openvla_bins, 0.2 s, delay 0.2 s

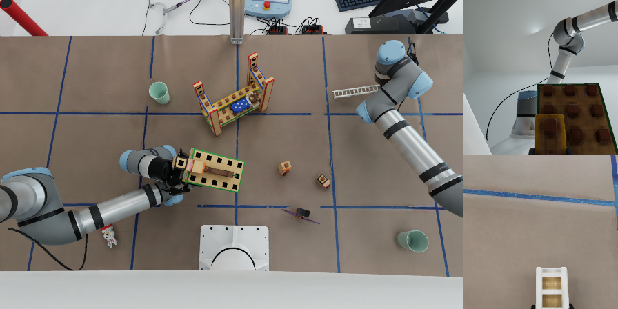R 634 -281 1134, 42 16 89, 12 97 -23, 32. L -95 71 787, 85 15 -50, 21 -97 7, 32. Camera 1103, -2 -24 -97

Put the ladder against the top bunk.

128 128 128 128 128 128 1 128 128 128 128 128 128 0
